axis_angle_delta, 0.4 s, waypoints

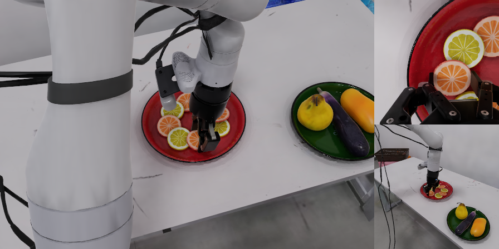R 435 90 22, -7 14 -99, 91 41 0, 57. Camera -2 3 707, 56 15 -81, 19 -98 -4

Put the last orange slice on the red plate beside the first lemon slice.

position: 0.0 0.0 0.0; rotation: 0.79 -0.34 -0.51 0.1; gripper: 7.0
